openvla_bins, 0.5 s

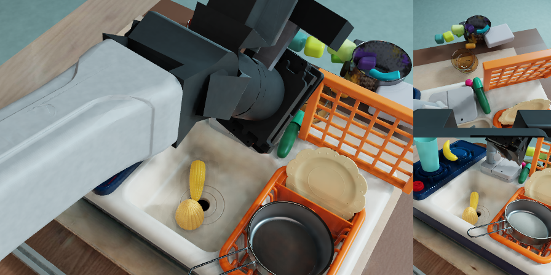R 71 -6 541, 50 4 86, 68 60 -42, 23. Camera 552, 0 -59 -81

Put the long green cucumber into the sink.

132 130 133 129 129 129 80
